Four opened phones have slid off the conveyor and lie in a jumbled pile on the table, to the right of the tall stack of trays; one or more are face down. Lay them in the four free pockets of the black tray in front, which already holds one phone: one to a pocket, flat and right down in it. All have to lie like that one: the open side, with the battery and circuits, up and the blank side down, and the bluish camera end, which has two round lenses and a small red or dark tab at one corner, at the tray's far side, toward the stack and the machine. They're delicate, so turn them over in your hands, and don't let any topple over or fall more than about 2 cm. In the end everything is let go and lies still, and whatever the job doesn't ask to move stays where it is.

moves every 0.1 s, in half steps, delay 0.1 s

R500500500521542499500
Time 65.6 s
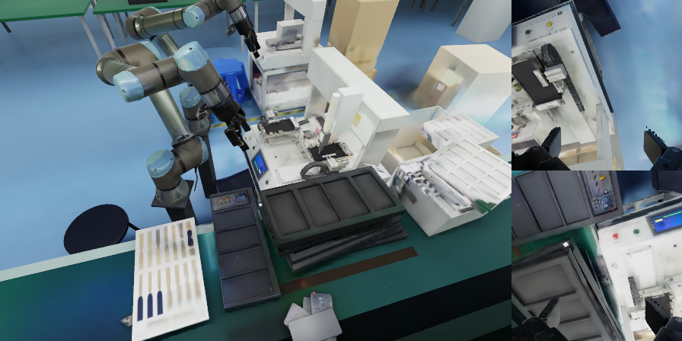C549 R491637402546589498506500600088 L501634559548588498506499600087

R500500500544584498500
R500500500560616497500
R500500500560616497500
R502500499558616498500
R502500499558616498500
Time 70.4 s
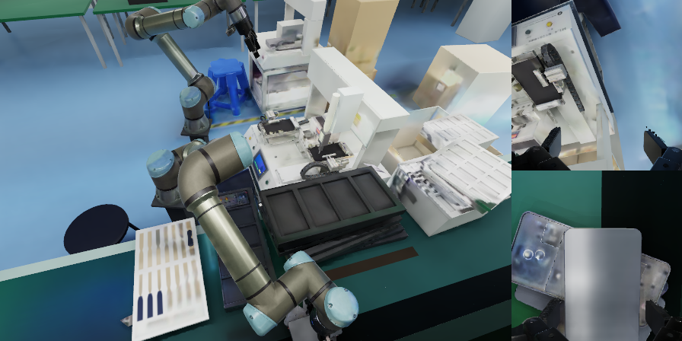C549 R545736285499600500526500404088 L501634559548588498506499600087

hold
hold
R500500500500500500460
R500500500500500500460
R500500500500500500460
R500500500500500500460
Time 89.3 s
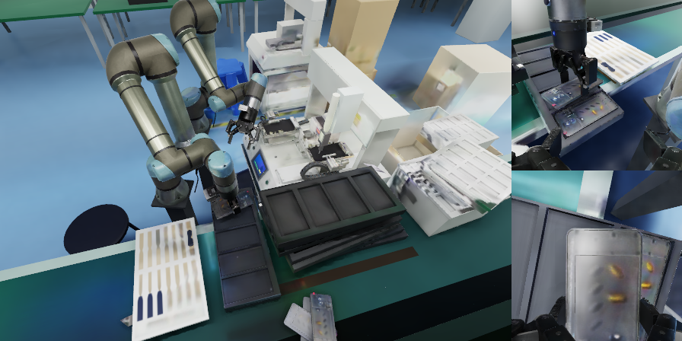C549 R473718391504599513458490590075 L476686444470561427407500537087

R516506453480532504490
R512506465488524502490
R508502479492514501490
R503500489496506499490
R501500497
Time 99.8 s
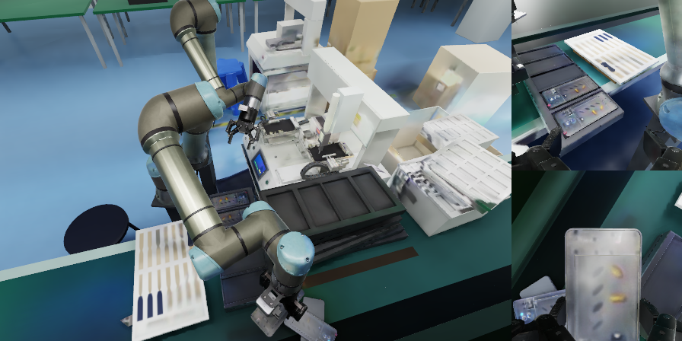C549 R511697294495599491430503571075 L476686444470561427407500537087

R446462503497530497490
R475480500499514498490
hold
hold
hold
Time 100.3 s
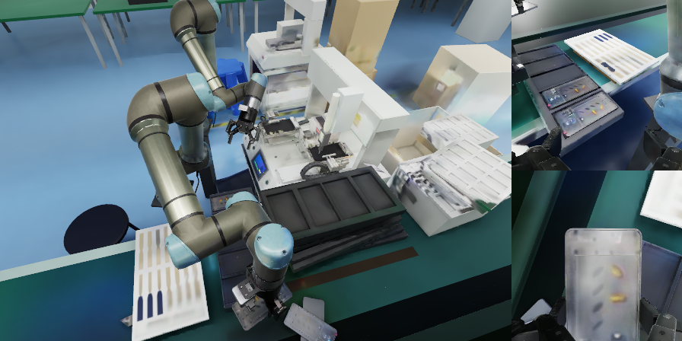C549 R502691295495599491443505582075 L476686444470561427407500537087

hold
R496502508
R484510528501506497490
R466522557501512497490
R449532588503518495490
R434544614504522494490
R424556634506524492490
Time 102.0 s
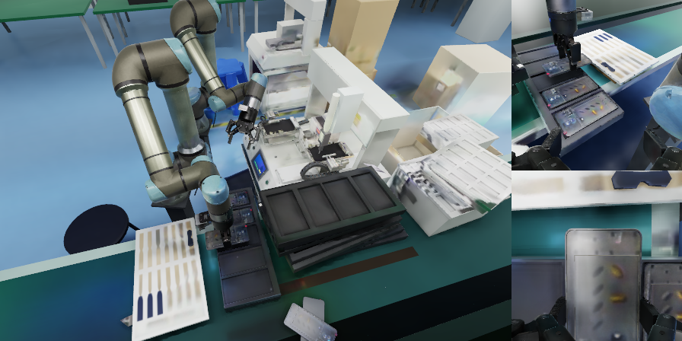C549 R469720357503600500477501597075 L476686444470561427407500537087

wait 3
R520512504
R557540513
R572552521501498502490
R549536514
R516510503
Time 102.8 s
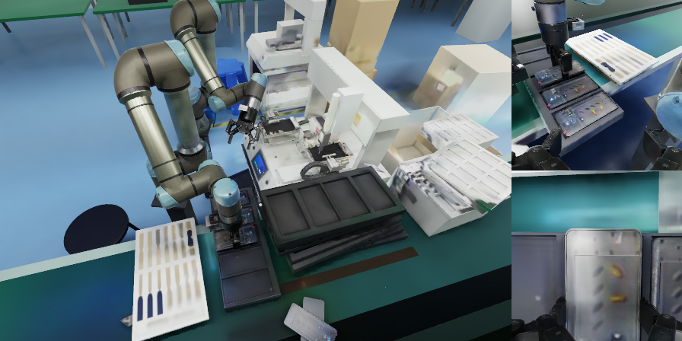C549 R478726359502600500476501597075 L476686444470561427407500537087

hold
hold
hold
hold
R500500500500502500514
R500500500500502500513
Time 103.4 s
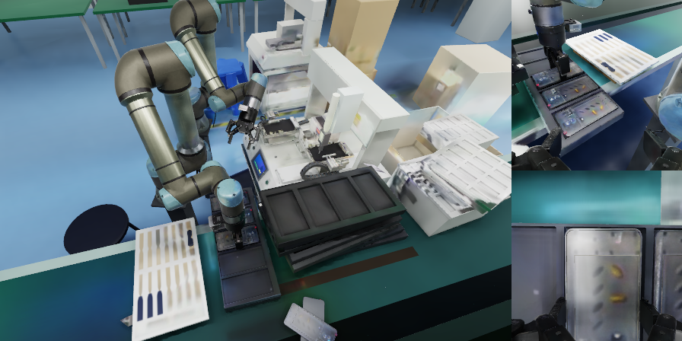C549 R479727359502600500476501597075 L476686444470561427407500537087

R500500500500500500513
R500500500500500500508
R498488501
R498476501
R507446483500516500500
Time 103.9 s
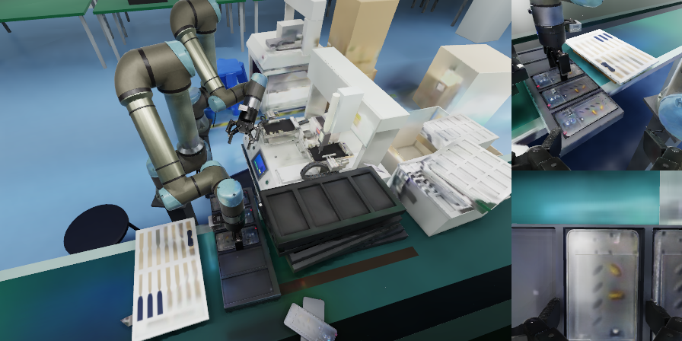C549 R479726359502600500477500597088 L476686444470561427407500537087

R514426466500532500500
R528412436500546500500
R533414420500548500500
R542420402500548500500
R541426400502548499500
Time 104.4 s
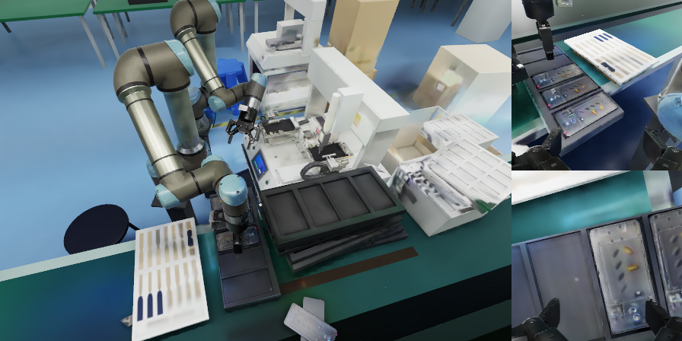C549 R484709348502600500504500600088 L476686444470561427407500537087

R542428398502546499500
R542428398502546499500
R542428398500546500500
R542430398500548500500
R539436407501548502500
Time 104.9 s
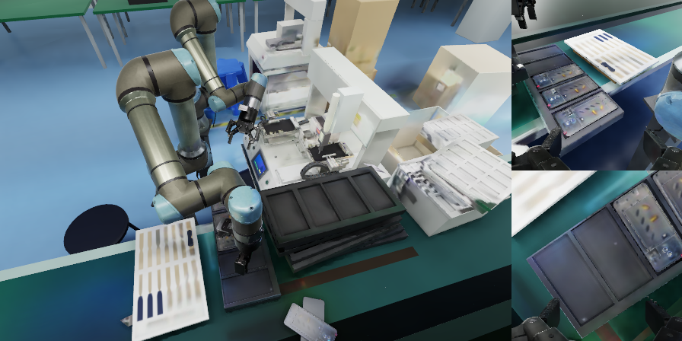C549 R493693325502600500539500592088 L476686444470561427407500537087

R535444415503546501500
R520468451502530499500
R508486479502512499500
hold
hold
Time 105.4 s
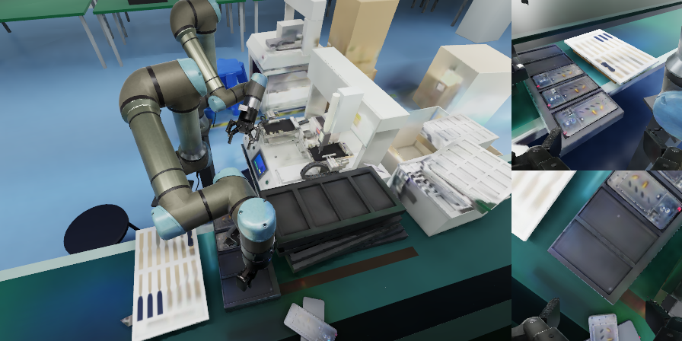C549 R499684312502600500560499580088 L476686444470561427407500537087

hold
hold
R511506490
R541520465
R585542430498496501500
R624572405498494501500
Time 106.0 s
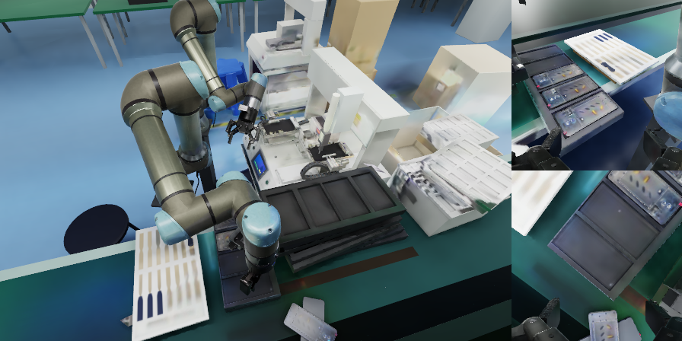C549 R503686308502600500560499580088 L476686444470561427407500537087

R653602395499492503500
R666628402501492502500
R662644417501492502500
R646646439501494502500
R617626460501496502500
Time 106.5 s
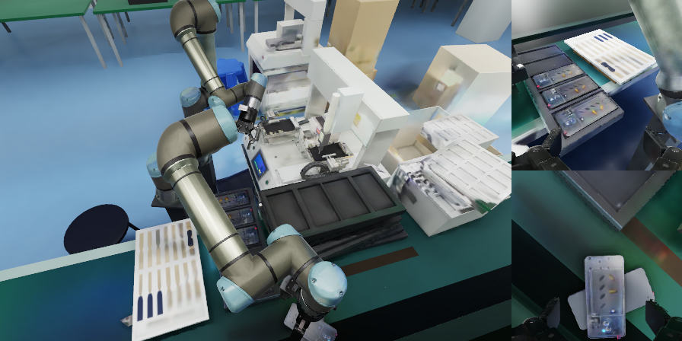C549 R536711287500600500555500584088 L476686444470561427407500537087

R575586480
R531542492
R508512499
hold
hold
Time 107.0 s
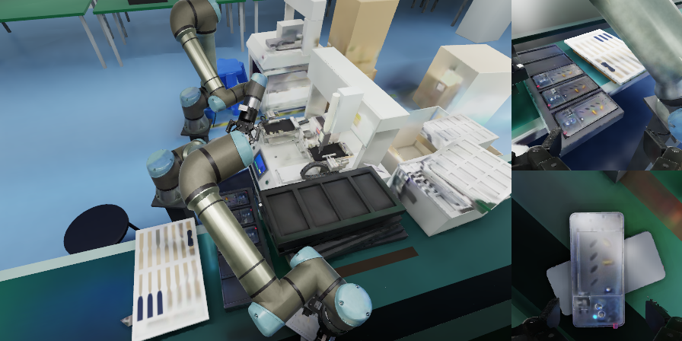C549 R549725283500600500554500584088 L476686444470561427407500537087

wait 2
R492520502500498500500
R474560511499496498500
R456596519
R456582521497496499500
R477540512
R492506502
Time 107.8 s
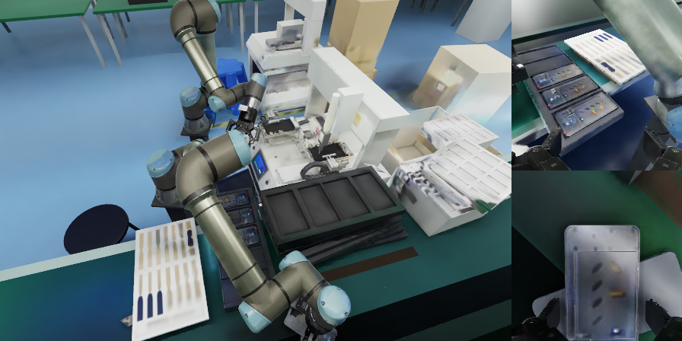C549 R542739286500600500552500586088 L476686444470561427407500537087

R501494497
R501494497
R499496498
hold
hold
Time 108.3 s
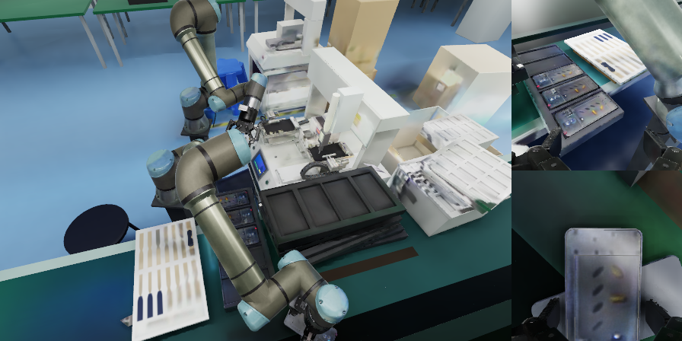C549 R542740286500600499551501586088 L476686444470561427407500537087

hold
hold
R500500500500500500460
R500500500500500500460
R500500500500500500460
R500500500500500500460
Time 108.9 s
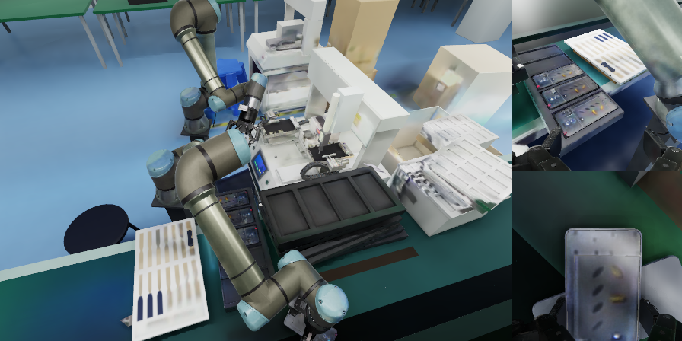C549 R542739286500600499551501586075 L476686444470561427407500537087

R500500500500500500460
R500500500500500500460
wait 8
R500494500
R500488500
R500466500
R502448499
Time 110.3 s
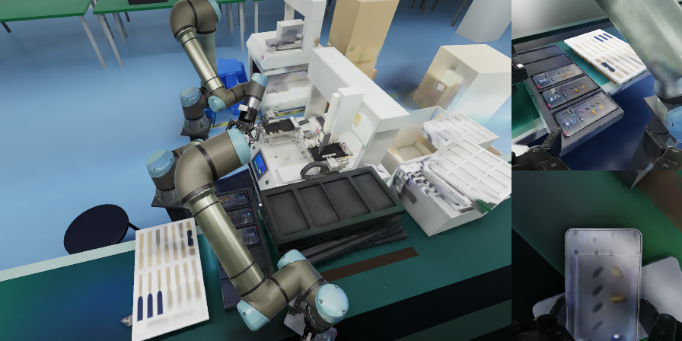C549 R542738287500600499551501586075 L476686444470561427407500537087

R484426495499484498490
R467418488500468500490
R443418481500454500490
R436428479500454500490
R453456486500470500490
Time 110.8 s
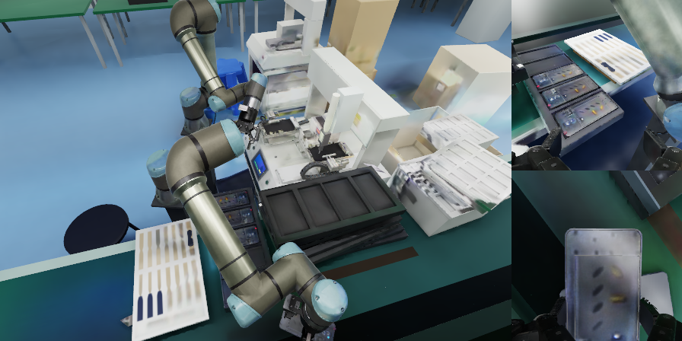C549 R535723284500600499534501594075 L476686444470561427407500537087

R479482494500486500490
R500500500
hold
hold
hold
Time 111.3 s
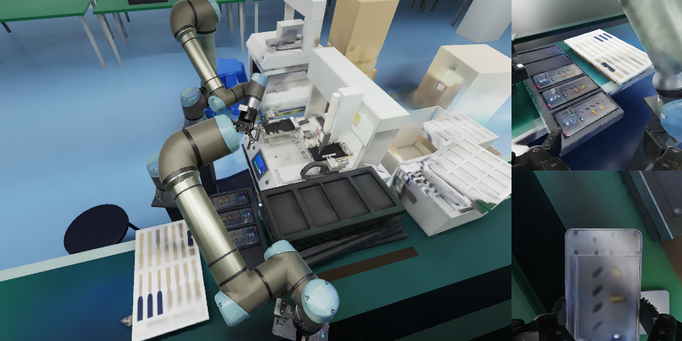C549 R531719283501600499524501597075 L476686444470561427407500537087

R497500503
R482496514500496500490
R457490531500490500490
R433480547499482498490
R416480563499478498490
R402482580501474497490
R392486594500472500490
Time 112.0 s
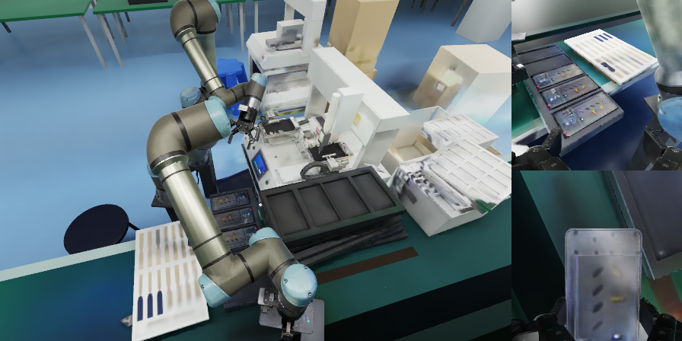C549 R519717292501600499513500599075 L476686444470561427407500537087

R384490609499470498490
R385498618499470498490
R386506621499470498490
R396514620500472500490
R407518615499476498490
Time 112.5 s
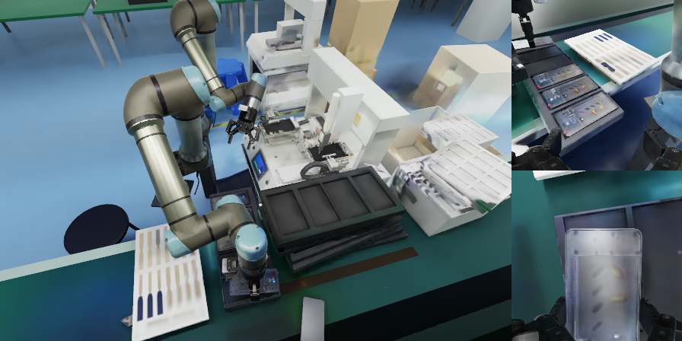C549 R493716318502600500490500600075 L476686444470561427407500537087

R423518599499480498490
R441516578499484498490
R465510547500490500490
R486504521
R497500505
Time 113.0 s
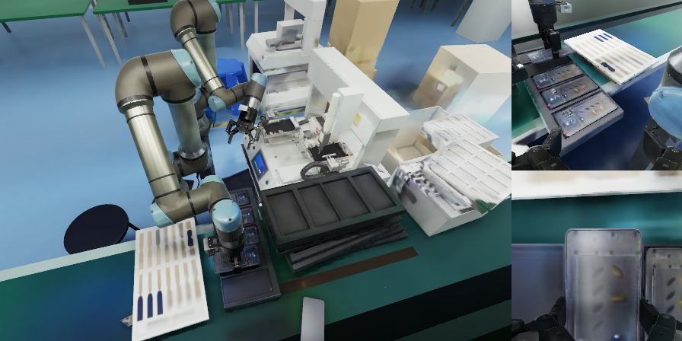C549 R479720336502600500477500597075 L476686444470561427407500537087

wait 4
R509514503
R530542507
R539554508
R525538506
R507512502
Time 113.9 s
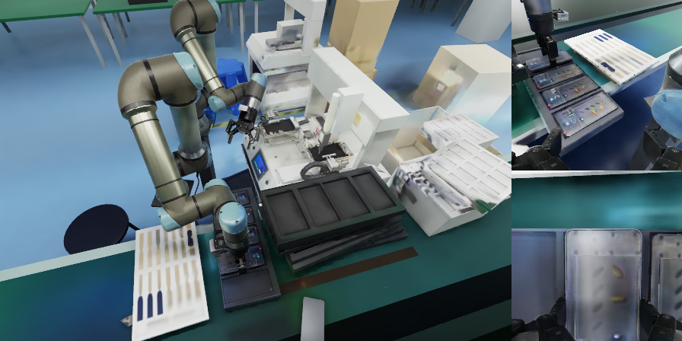C549 R484726337502600500477500597075 L476686444470561427407500537087

hold
hold
hold
R500500500500498500514
R500500500500498500513
R500500500500500500513
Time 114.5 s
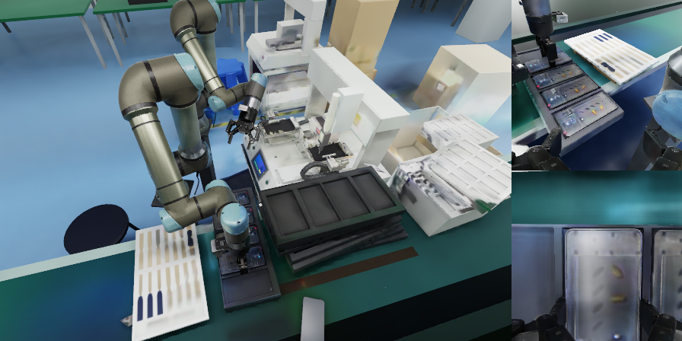C549 R484727337502600500477500597077 L476686444470561427407500537087

R500500500500500500508
R500488500
R500478500
R511446484500484500500
R522426470497466499500
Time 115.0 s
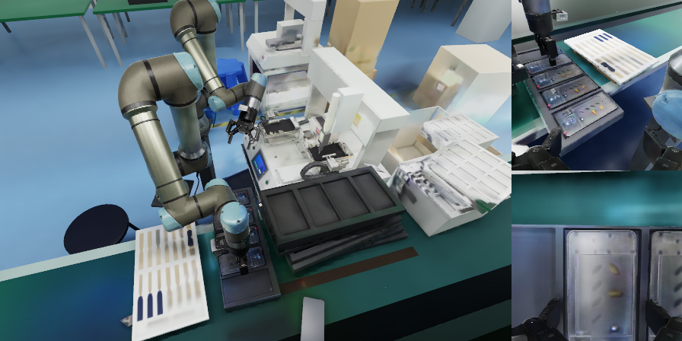C549 R484724337502600501476500597088 L476686444470561427407500537087

R536418450497454499500
R543428446497452499500
R531458460500470500500
R514482485500486500500
hold
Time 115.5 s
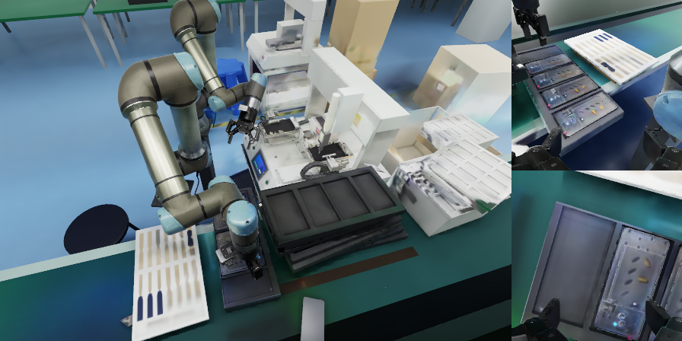C549 R491710328503600500449501586088 L476686444470561427407500537087

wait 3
R510500492500496500500
R533498472500486500500
R566500445500470500500
R598508421501456502500
R625518406499446503500
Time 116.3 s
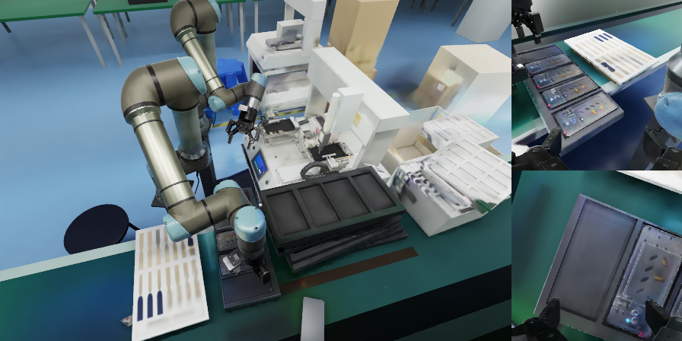C549 R498710322503600500440501580088 L476686444470561427407500537087

R643530403499440503500
R651544409499436503500
R651556421501436502500
R643564436501440502500
R624562453501448502500
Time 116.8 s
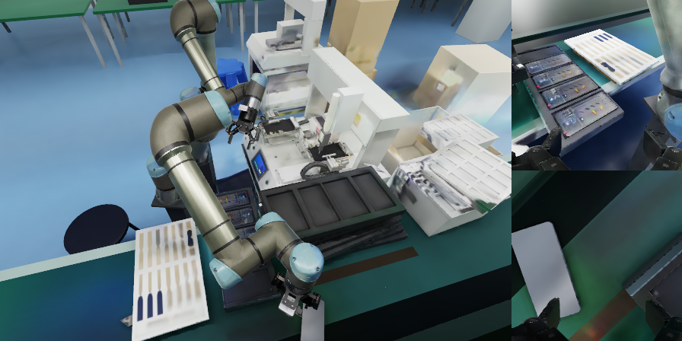C549 R530718302501600500410501544088 L476686444470561427407500537087

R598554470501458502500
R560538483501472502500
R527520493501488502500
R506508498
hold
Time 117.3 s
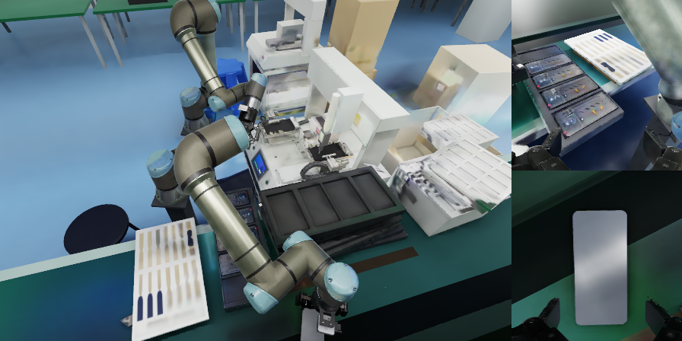C549 R547726297500600500402500521088 L476686444470561427407500537087

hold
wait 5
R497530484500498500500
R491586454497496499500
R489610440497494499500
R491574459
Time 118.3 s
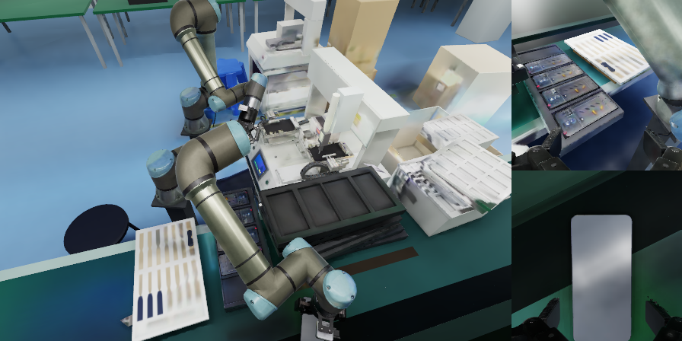C549 R546735292500600500402500520088 L476686444470561427407500537087

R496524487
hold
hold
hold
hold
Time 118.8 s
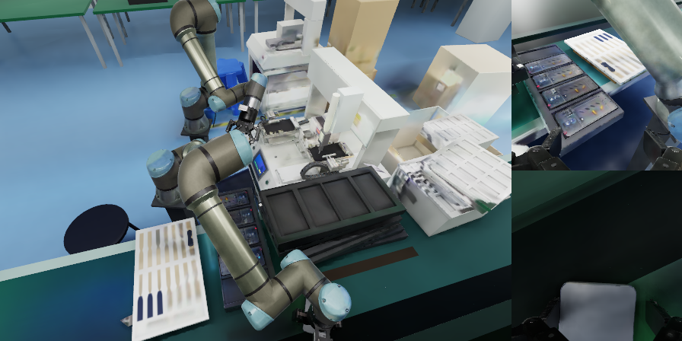C549 R545741289500600500402500518088 L476686444470561427407500537087

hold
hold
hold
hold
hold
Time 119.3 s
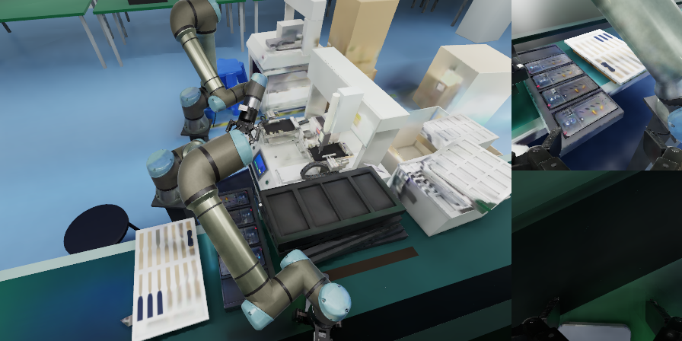C549 R545741289500600499402500518088 L476686444470561427407500537087

hold
R524464561500502500500
R558402677500506500500
R564376729503508501500
R539416658
R510474549
hold
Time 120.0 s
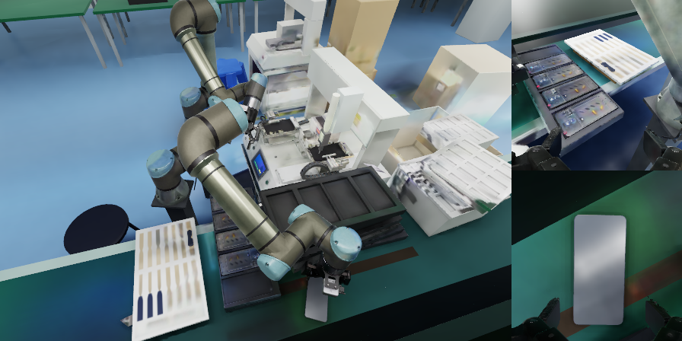C549 R554724319500600500402500522088 L476686444470561427407500537087

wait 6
R499534485
R495598458499502498500
R491626446
R491584467
R497526490
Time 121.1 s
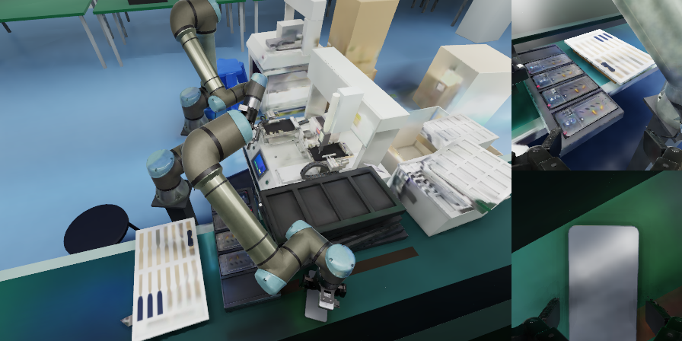C549 R553739312501600500403501523088 L476686444470561427407500537087

hold
hold
hold
R500500500500500500460
R500500500500500500460
R500500500500500500460
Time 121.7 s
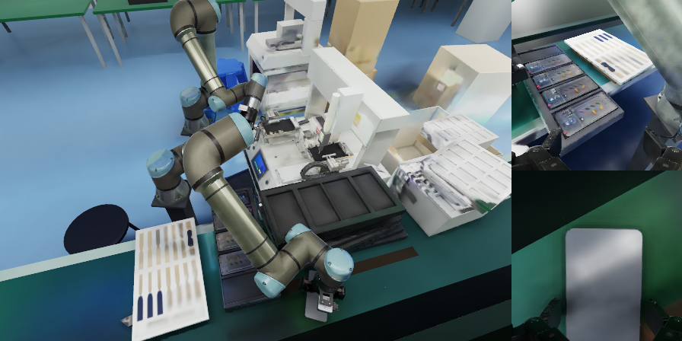C549 R552741312500600500403500523081 L476686444470561427407500537087

R500500500500500500460
R500500500500500500460
R500498500500500500460
R500494500
R500488500
R496466489
